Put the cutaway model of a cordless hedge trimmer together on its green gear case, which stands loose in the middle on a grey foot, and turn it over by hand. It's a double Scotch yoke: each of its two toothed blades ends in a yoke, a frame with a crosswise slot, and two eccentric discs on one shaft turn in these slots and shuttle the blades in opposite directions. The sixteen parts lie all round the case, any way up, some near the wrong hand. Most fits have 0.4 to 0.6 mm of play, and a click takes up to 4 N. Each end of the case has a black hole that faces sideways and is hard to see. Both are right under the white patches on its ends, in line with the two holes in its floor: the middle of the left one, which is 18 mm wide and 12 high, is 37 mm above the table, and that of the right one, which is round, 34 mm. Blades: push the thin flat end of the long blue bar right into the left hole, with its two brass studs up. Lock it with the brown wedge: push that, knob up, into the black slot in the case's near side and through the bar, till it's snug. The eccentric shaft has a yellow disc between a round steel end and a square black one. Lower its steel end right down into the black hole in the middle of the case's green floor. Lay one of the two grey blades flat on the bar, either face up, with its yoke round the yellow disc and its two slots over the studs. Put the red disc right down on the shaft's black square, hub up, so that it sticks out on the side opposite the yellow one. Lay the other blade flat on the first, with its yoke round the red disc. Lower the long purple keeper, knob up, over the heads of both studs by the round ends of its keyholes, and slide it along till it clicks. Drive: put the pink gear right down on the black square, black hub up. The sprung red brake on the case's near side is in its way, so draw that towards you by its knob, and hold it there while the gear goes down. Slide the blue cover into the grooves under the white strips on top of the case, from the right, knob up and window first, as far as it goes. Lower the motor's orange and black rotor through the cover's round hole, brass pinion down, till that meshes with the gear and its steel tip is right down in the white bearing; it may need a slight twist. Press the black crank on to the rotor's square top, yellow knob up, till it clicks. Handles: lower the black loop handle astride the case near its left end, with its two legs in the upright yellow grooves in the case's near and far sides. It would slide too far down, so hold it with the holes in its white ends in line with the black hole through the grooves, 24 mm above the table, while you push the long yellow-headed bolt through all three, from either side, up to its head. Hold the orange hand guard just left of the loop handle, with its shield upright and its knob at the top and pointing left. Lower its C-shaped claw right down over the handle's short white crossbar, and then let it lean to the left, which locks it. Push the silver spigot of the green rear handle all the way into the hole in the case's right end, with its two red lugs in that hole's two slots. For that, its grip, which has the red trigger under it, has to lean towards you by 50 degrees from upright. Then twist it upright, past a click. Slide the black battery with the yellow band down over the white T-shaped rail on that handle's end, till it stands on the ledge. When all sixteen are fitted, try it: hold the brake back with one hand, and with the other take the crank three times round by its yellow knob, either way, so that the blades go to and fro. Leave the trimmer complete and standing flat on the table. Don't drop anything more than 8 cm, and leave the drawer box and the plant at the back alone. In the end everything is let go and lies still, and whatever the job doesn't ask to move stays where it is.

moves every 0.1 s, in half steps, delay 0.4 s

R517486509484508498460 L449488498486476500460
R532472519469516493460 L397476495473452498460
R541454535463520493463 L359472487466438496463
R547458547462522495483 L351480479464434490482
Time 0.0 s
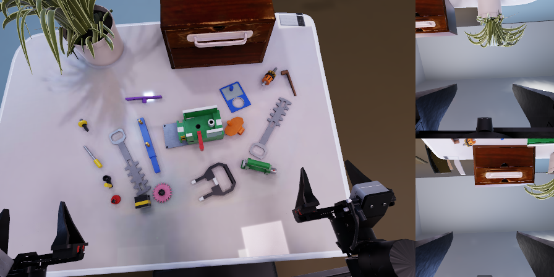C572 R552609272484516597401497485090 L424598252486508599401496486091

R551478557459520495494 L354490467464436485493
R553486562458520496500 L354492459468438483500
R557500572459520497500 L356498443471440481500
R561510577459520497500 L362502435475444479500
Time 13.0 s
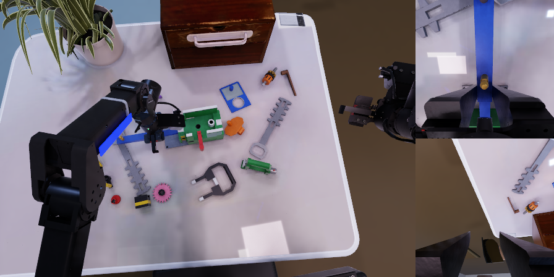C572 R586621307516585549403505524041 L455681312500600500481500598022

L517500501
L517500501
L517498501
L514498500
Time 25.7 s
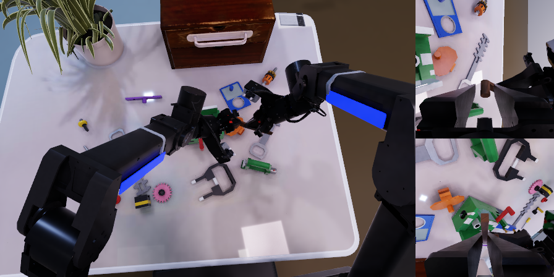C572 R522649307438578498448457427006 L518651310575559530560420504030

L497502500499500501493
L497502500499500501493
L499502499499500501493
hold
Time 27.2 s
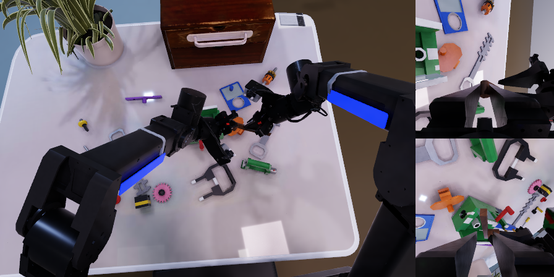C572 R523647307438578498447456427022 L516653307571563530560423521014

R574446611549520473500 L463498455444424484490
R576438613549524473500 L463494455448422483490
R573432601545524477500 L459494453451420483490
R571430593542524477500 L458496452452418482490
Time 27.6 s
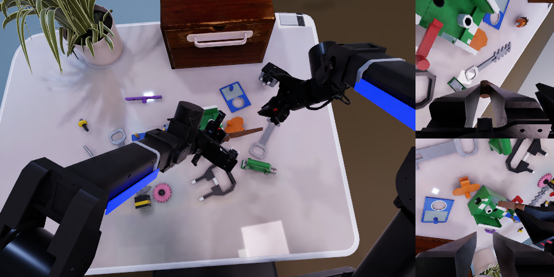C572 R532638315442581511442469425022 L510654300563570533540434563014

R545458557526516487500 L455496452457416480490
R520482527512508492500 L455496449460416480490
R505500506 L453496450465414481490
R504504504 L452496452468412481490
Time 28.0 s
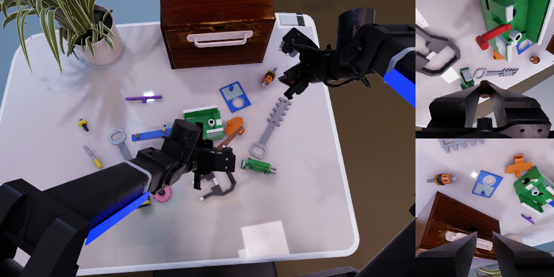C572 R545627334457581541431500428022 L502655289550579536498459591014

R503504503 L460528466474416481490
R503504503 L469558479479420481490
R503504503 L491584503489446486490
R500504503 L508592520499472490490
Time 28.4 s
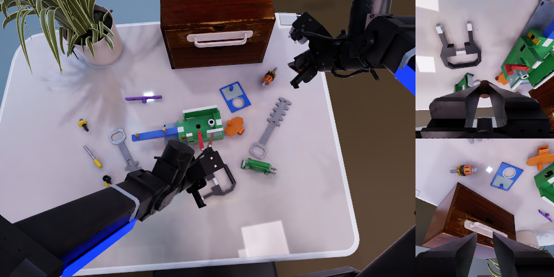C572 R548623339462578549428509431022 L490657276535586538443488581014

L513566540506490492490
L510540548507496493490
L509510538509498495490
L506496521507500496490
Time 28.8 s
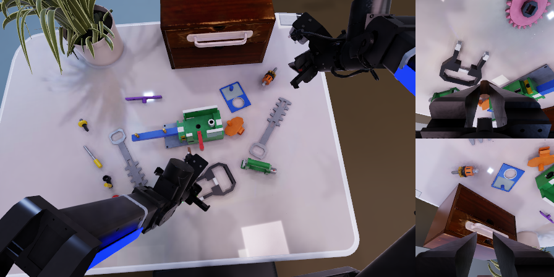C572 R549623340464579549427509432022 L486673273526589538418500557014

L505492511506502497490
L504492510
L505492509
L508490509
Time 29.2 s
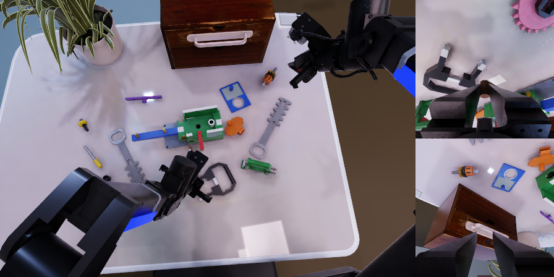C572 R549623340464579550427509432022 L487679277526588540417500555015

L505492506
L503494503
L503496503
hold
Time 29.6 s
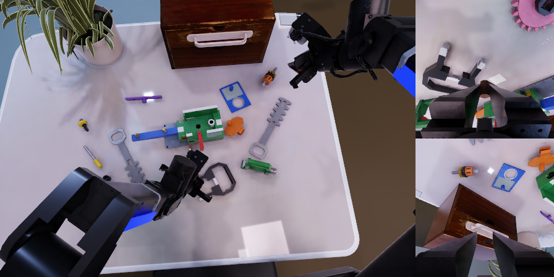C572 R549624340464579550427509432022 L487679278527587540417500555015

hold
hold
L500498503
L500498503
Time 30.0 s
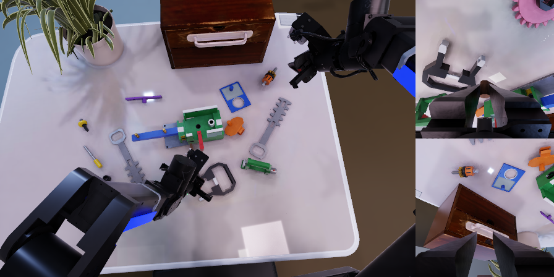C572 R549623340464579550427509432022 L487678279528587541417500556015

L500498506
L498498507
L498500507
L496502507
L496502507
L496502507
L495502510
L495502510
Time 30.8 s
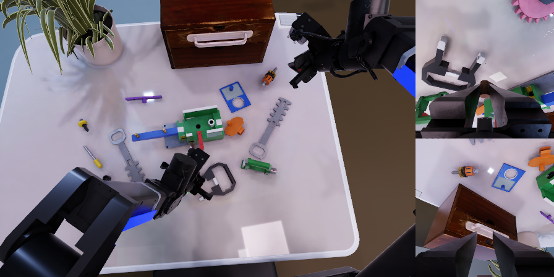C572 R549623340464579550427509432022 L488678280528586542417500556015

L495502515
L494502520
L492502521
L492500521
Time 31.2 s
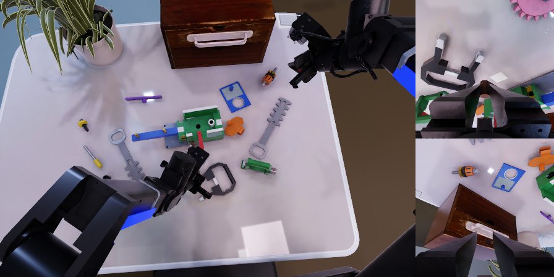C572 R549623340464579550427509432022 L488678280529587540417501556015

L492500518
L494502517
L494502520
L494502520
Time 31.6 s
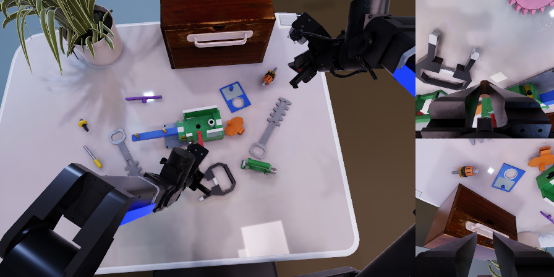C572 R549623340464579550427509432022 L487678283529587540417501556015

L494502520
L494502520
L495502515
L495502515
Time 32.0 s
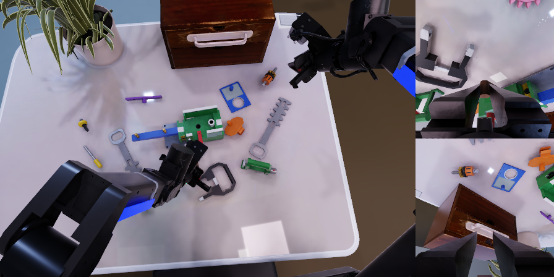C572 R549623340464579550427509432022 L487678286529587540417501556015

L494502517
L494500514
L494502514
L494502517
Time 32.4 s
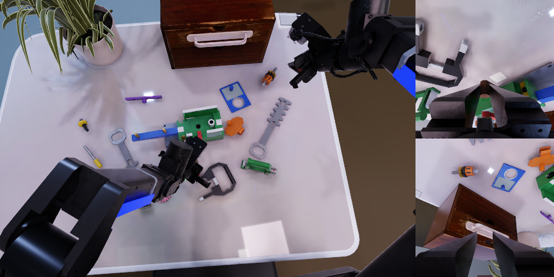C572 R549623340464579550427509432022 L486678288528587541417501556015

L495502515
L495502515
L494502517
L494500517
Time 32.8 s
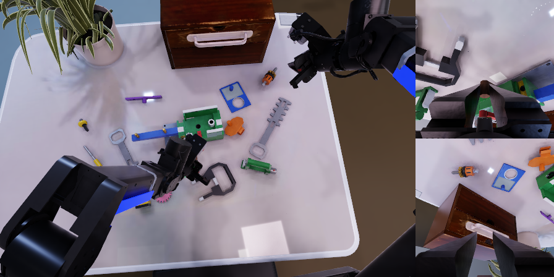C572 R549623340464579550427509432022 L486678290528587540417501556015

L495500518
L494500520
L495502518
L495502518
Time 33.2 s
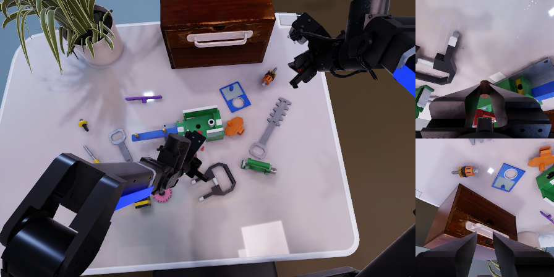C572 R549623340464579550427509432022 L485678292528587540417501556015

L495502521
L495500518
L497500517
L498502518
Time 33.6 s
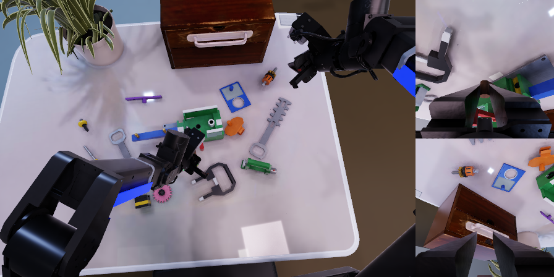C572 R549623340464579550427509432022 L485678294528587540417501556015

L497502520
L497500517
L498498518503500500490
L498498516
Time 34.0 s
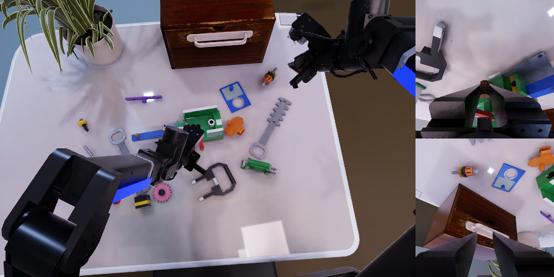C572 R549623340464579550427509432022 L484678297528587540417501556015

L498494518506498500490
L498492521506498500490
L498492521507498499490
L496488525508498500490
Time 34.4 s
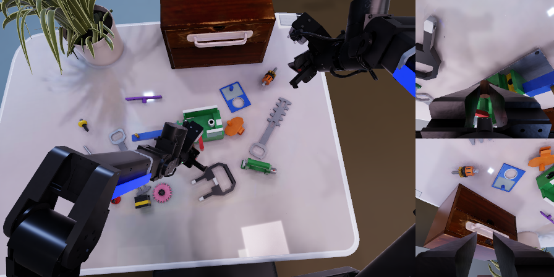C572 R549623340464579550427509432022 L483678299528587541417500556015

L498486530511496500490
L498486530511496500490
L498482535513496499490
L496480539516496499490
